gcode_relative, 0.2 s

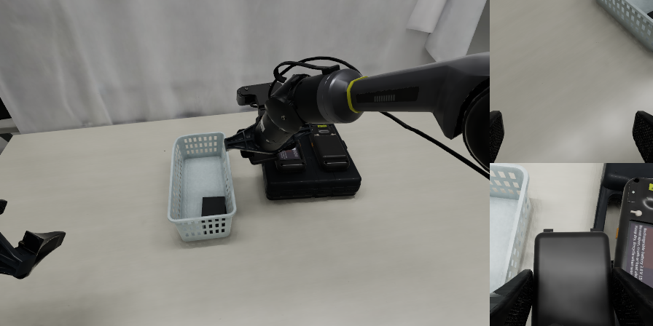R 441 -109 129, 56 11 -82, 19 -98 0, 56. L 252 254 172, 69 -20 -69, -46 -87 -20, 99. Camera -13 -37 516, 72 -6 -69, -9 -100 0

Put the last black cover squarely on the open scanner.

T1 G91 G1 X4.6 Y-17.9 Z-5.4 A0.2 B0.0 C-3.4 S51.2
T2 G91 G1 X0.0 Y0.0 Z0.0 A0.0 B0.0 C0.0 S99.8
